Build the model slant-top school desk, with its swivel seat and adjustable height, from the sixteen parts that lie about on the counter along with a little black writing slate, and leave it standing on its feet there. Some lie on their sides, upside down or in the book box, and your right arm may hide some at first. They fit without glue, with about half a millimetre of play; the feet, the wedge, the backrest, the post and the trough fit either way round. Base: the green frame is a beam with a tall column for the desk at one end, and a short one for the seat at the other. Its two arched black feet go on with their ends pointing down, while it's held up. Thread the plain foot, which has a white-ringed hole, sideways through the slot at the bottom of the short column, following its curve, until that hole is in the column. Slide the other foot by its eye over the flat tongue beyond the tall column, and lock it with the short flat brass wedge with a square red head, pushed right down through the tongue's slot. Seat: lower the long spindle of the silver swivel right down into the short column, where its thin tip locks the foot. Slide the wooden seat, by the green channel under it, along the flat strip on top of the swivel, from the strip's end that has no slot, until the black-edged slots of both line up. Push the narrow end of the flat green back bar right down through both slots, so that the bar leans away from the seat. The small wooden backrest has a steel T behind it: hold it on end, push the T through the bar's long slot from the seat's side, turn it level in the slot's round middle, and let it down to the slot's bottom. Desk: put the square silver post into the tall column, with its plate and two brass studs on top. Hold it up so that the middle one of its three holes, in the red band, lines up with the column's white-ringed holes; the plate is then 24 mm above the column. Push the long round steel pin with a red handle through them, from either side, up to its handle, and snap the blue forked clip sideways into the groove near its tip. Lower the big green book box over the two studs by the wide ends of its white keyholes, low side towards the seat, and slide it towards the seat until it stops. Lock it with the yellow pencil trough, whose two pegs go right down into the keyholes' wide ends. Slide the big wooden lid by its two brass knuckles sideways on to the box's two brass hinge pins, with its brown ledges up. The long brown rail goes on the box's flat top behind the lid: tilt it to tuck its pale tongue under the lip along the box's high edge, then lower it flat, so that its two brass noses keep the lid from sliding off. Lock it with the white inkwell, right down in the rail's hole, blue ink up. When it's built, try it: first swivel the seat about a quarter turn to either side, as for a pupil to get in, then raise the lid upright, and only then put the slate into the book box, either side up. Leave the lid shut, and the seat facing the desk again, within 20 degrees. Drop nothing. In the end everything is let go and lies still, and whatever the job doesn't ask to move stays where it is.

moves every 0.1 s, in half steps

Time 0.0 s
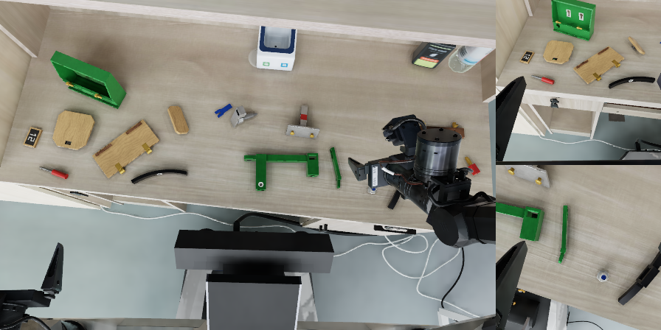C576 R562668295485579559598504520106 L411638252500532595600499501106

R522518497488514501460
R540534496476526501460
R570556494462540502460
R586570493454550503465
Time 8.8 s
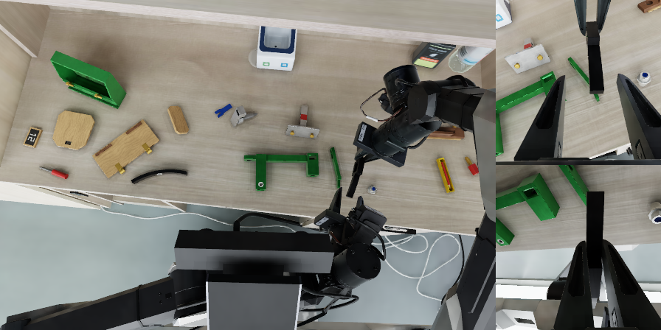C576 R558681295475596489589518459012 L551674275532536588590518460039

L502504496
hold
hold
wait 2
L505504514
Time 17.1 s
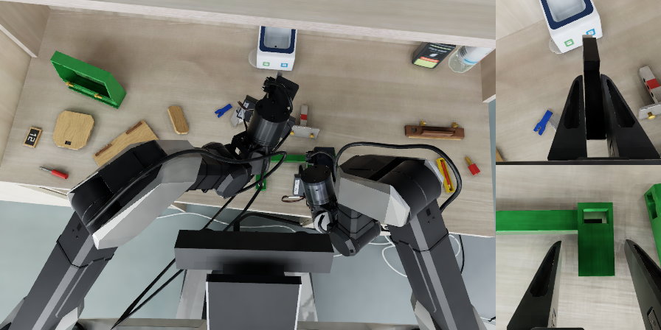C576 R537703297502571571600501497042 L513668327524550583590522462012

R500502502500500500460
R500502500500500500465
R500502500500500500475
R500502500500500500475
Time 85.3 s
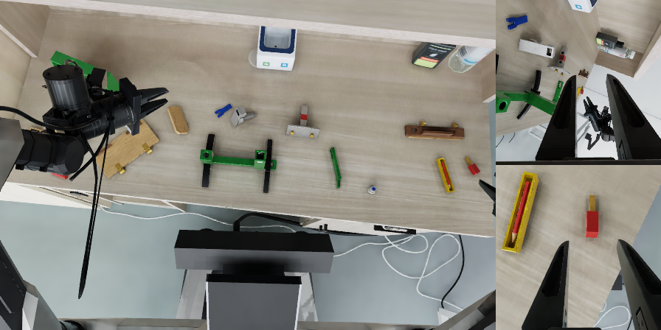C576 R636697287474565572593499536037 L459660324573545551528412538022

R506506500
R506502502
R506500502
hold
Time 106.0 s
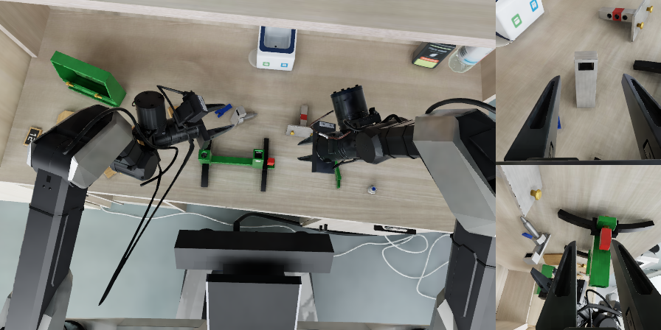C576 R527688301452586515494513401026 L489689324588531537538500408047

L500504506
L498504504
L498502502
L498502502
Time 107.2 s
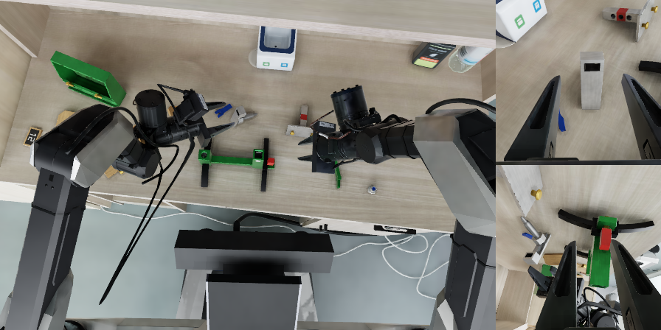C576 R527688301452586515494513401026 L490689326588530537539501408047

L537512510
L545514510
L540512508
L530510506
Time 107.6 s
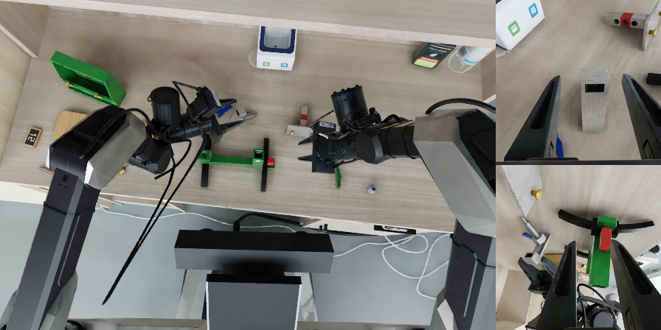C576 R527688301452586515494513401026 L496691328588530537539501408047

L520508503
L516506503
L512504501
L510502497
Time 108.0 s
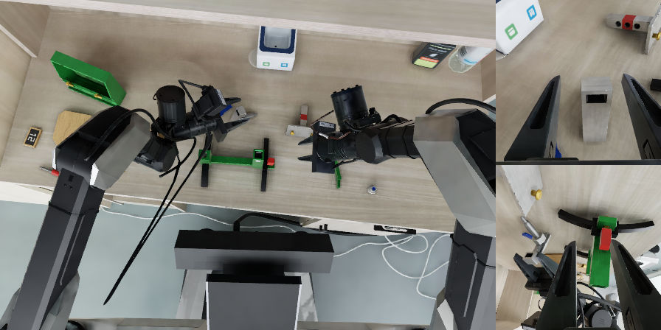C576 R527688301452586515494513401026 L498692329588530537539501408047

L506502496498502500460
L506502496498502500460
L504502498498500500466
L504502498498500500479
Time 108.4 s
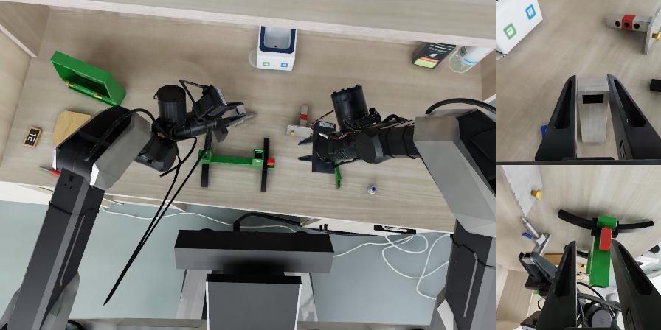C576 R527688301452586515494513401026 L499692329588530537538501408022

L504502498500500500479
L504500498500500500479
L502492498
L500482498
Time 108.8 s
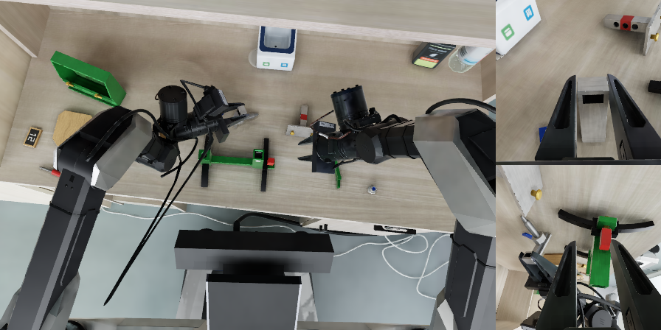C576 R527688301452586515494513401026 L499692329588530537538501408022

L500466500
L500448504
L500456504
L500474504
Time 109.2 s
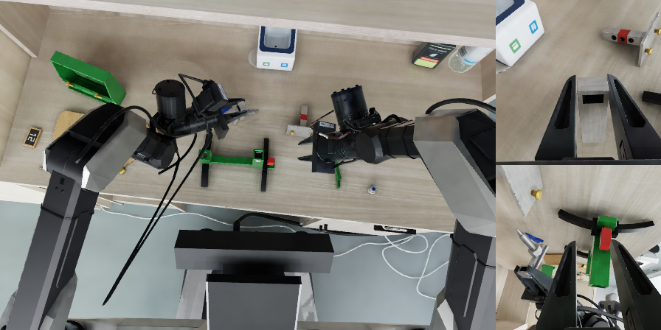C576 R527688301452586515494514401026 L499686329588530537538501408022

L500492502
hold
L500496500
L500496500
L500496502
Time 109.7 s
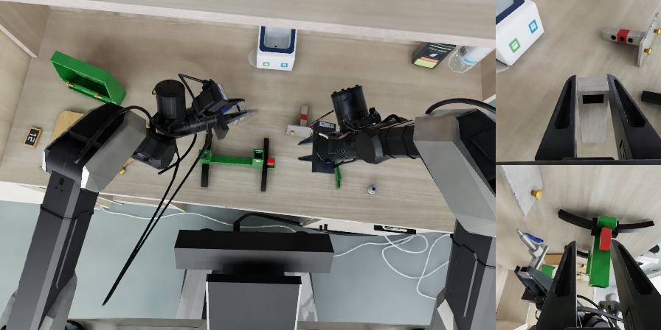C576 R527688301452586515494514401026 L499686329588530537538500408022

L500494502
L500496502
L498496502
hold
hold
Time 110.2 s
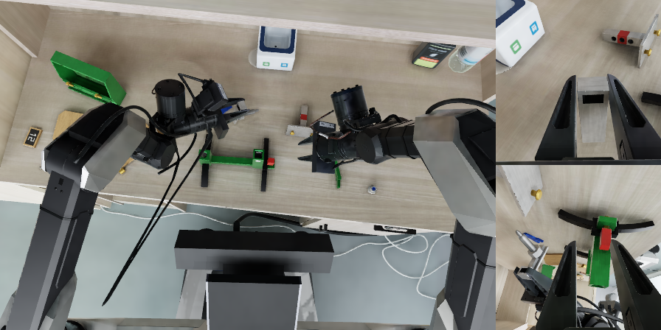C576 R527688301452586515494514401026 L499686329588530537538501408022

hold
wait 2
R497498488509490489500 L492494496490486499490
R493496476519480479500 L483486491478472497490
R480490459528468468500 L479476479468460496490
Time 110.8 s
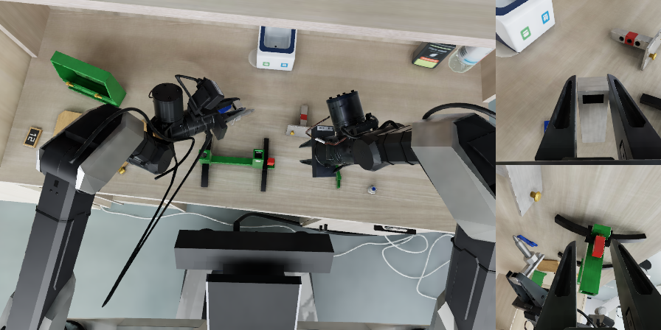C576 R528688299461590519505523403026 L496684329582534546552490415022

R473484453536460462500 L476468471462450494490
R465482450538458460500 L472468467460448494490
R463482452540458460500 L472470467460448494490
R458484456538456460500 L470472470460448494490
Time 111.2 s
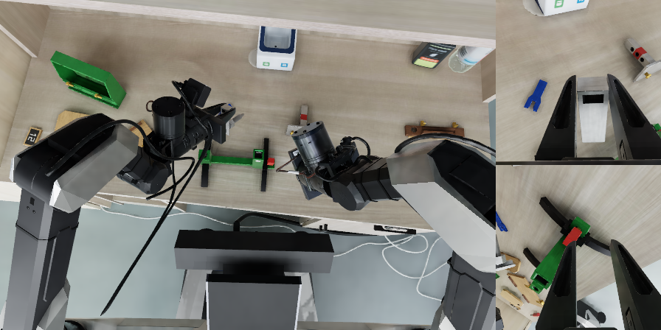C576 R524685292482591537541541419026 L489679325561546564579466449022

R456486460536456458500 L472474467458448494490
R448488471538458458500 L472478467458448494490
R445490475538458458500 L474478469460448494490
R439496477536456458500 L474480471460448496490
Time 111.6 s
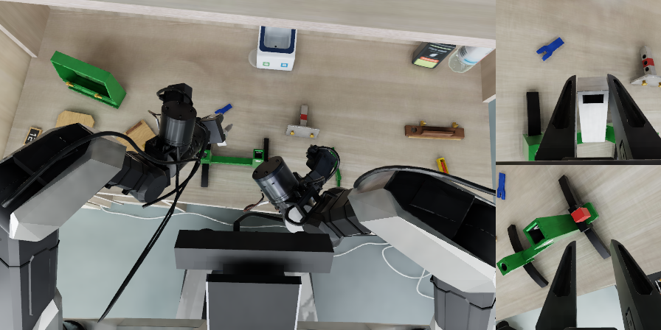C576 R515681288495581559575542448026 L482677318536566566589454497022

R435496484536456458500 L474482471458448496490
R427498492536458458500 L475480475460448494490
R424498498536460458500 L473482477460446494490
R418498507538460458500 L473490477460446494490
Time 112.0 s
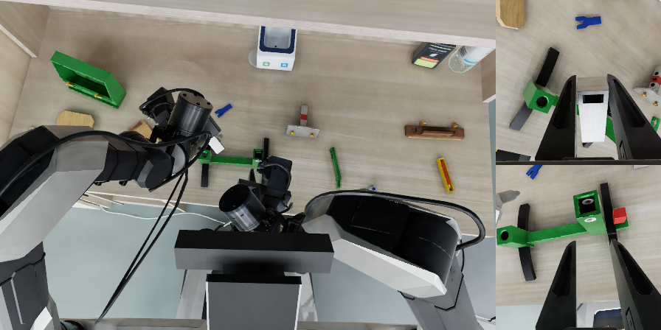C576 R502678289498563578596523484026 L475675312515583553577457546022

R416498509538460458500 L475492477460448496490
R426504506532466466500 L473494477458448496490
R438508505527472472500 L471498478458446496490
R464510502515484483500 L469506478458448496490
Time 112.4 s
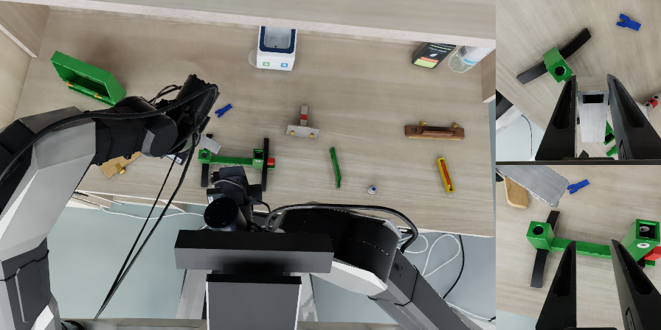C576 R490676291492546588600501508026 L471673308503594533553470579022

R480510499506494496500 L469508480458450496490
R490506497 L471508482460450496490
R492500498502498500500 L471508484462452496490
R494498498 L479516487474468499490
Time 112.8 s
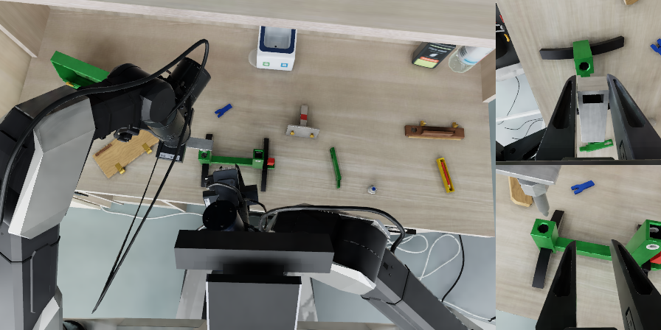C576 R488677291491544589599498511026 L465674303500600504518496598022

R496500498 L486524495486484501490
R496500498 L494522494492494500490
R496500498 L496518496
L496512496
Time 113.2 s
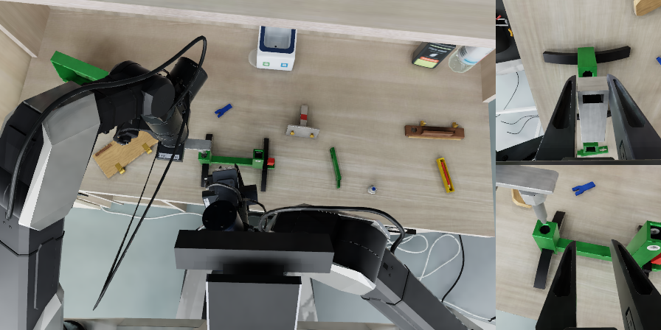C576 R488677291491544589599498511026 L464677302500600500513500599022

L498510498
L498508498
L498506498
L498504498
L498504496
L498504496
L498504498
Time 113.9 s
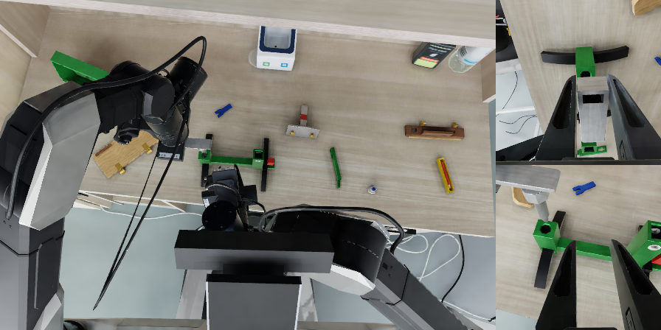C576 R487677291491544589599498511026 L464677303501600500513500599022

L498504498
hold
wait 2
L500500496500502502490
L500502492
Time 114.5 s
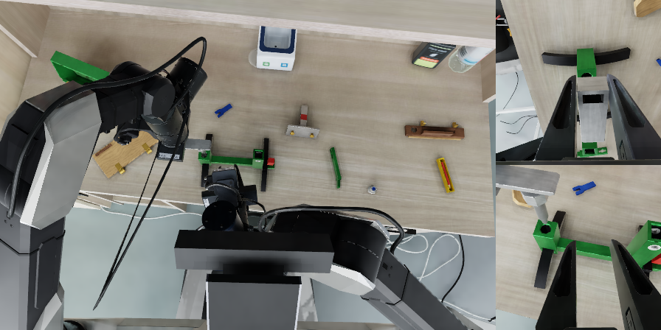C576 R487677291491544589599498511026 L464678303500600500512500599022

L500506494
L500508500
L502508504
L500512502
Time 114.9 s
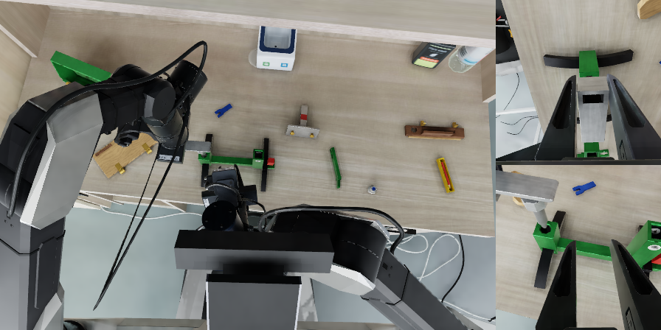C576 R487677291491544589599498511026 L463679302500600500513500599022

L500514500
L500516500
L500514500
L498514500
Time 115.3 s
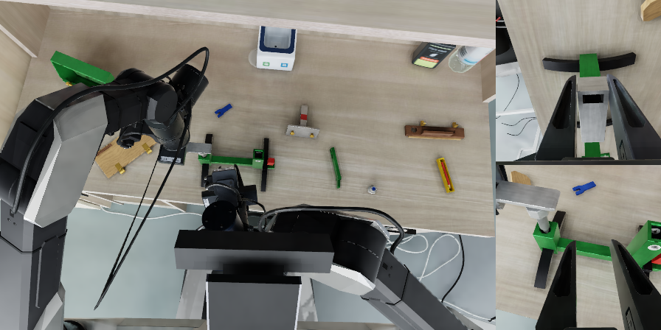C576 R487677291491544589599498511026 L464682302500600500513501599022

L500516500
L500514502
L500514500
L500516500
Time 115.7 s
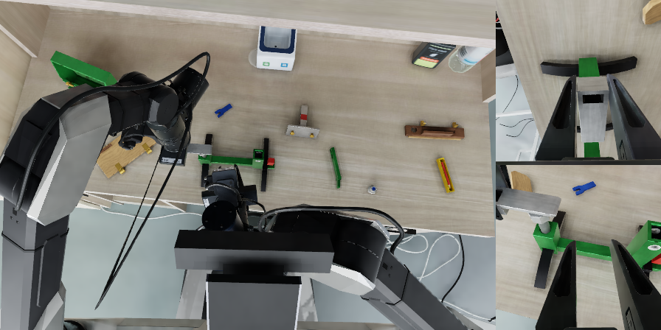C576 R487677291491544589599498511026 L464685302500600500513500599022

L500516500
L500516500
L500516500
L500514500
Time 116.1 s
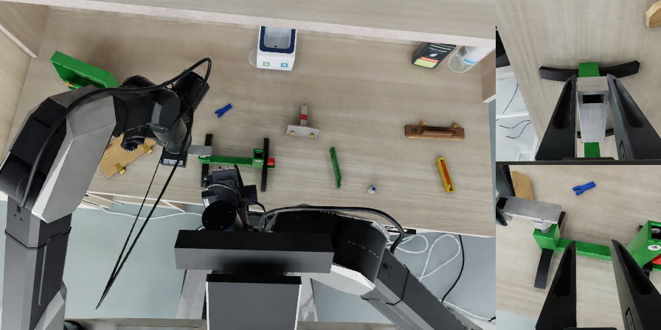C576 R487677291491544589599498511026 L464687302499600500513500599022

L500514500
L500514500
L500514500
L500516500
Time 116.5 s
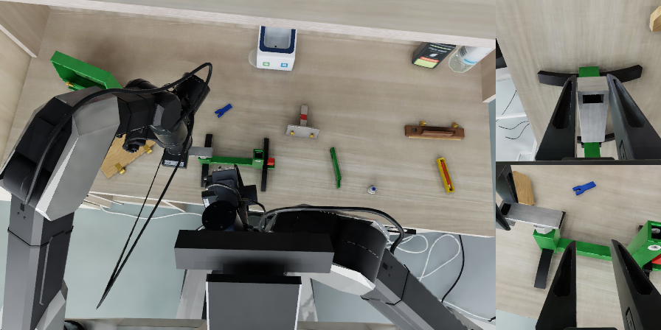C576 R487677291491544589599498511026 L464690302499600500513500599022

L500516500
L500514500
L500508500
L500504500
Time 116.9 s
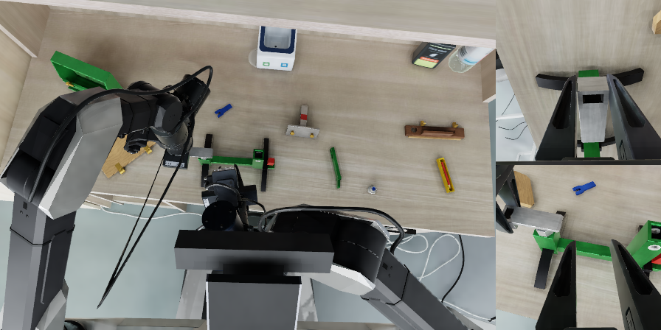C576 R487677291491544589599498511026 L464691302500600500513500599022

L500504500
L500504500
L500504500
L500504500
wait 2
L500504500500500500516
L500504500500500500516
L500502498500500500514
L500494498
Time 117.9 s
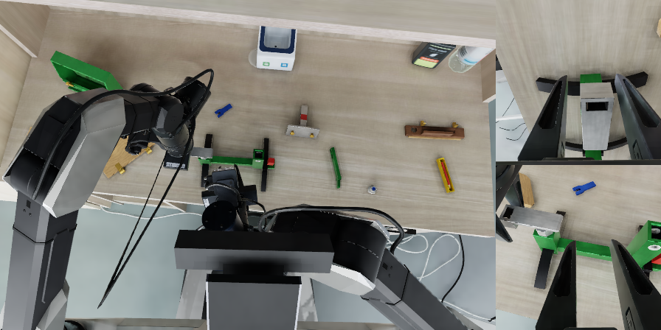C576 R487677291491544589599498511026 L463693302499600499513501599036

L500492502
L502492504
L500494502
R519496515498502498500 L500482500
